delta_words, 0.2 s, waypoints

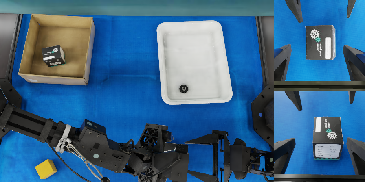R 141 726 32, -93 35 10, 11 0 99, 70. L 79 697 42, 59 81 9, -13 21 -97, 69. Camera 801, -1 95 30, 100 1 0

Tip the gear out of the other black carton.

R left 22 down 29 away 14 tipaway 1 cw 1 close 1 L down 7 away 2 tipaway 0 open 1
